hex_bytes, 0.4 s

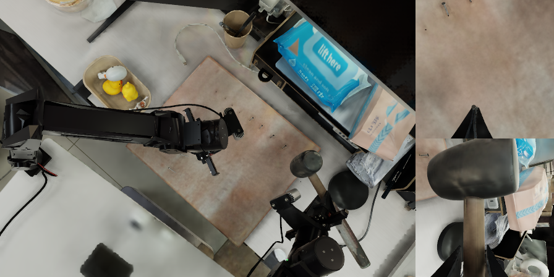R 256 871 26, 42 52 74, 51 -81 29, 20. L 15 962 163, 36 93 10, 38 -5 -92, 1. Camera 1022, 0 98 18, 100 0 0

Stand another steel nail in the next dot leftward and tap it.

800800800800800800FFD8DA6478847EDBB188CFFF
